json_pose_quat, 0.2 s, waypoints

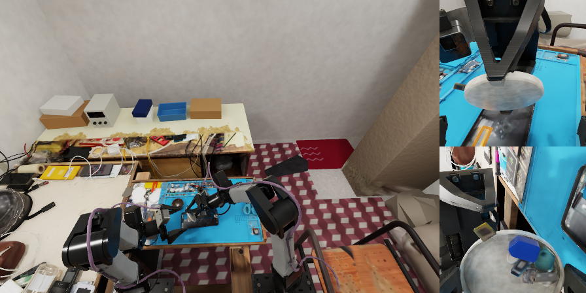R 251 79 100, -27 88 -38, 8 -37 -92, 67. L 227 124 103, 33 -93 -14, -94 -34 1, 88. Camera -123 -26 888, 69 -2 -72, -4 -100 -1
{"right": {"position": [0.251, 0.079, 0.100], "rotation": [0.549, -0.824, -0.109, 0.089], "gripper": 0.067}, "left": {"position": [0.227, 0.124, 0.103], "rotation": [0.380, 0.620, -0.432, 0.534], "gripper": 0.088}}

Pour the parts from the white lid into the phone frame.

{"right": {"position": [0.253, 0.079, 0.100], "rotation": [0.548, -0.826, -0.108, 0.082], "gripper": 0.061}, "left": {"position": [0.234, 0.132, 0.104], "rotation": [0.374, 0.628, -0.423, 0.536], "gripper": 0.089}}
